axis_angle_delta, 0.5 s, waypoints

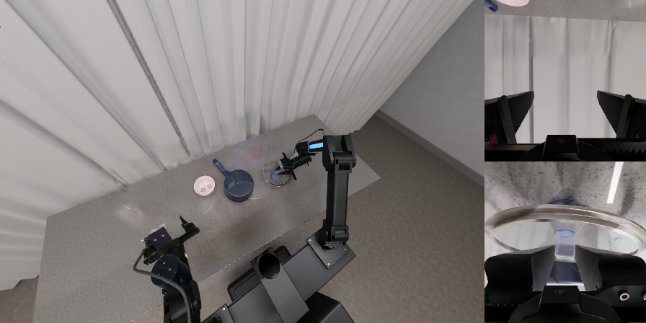R 385 -333 54, 25 70 -67, -96 27 -8, 23. L 340 232 305, 94 0 -34, 0 100 0, 85. Camera 127 69 884, 44 -27 -85, -52 -85 0

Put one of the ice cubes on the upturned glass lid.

right position: 0.0 0.0 0.1; rotation: 0.79 -0.44 -0.43 0.1; gripper: 3.6
left position: 0.0 0.0 0.0; rotation: 0.94 0.01 0.34 0.1
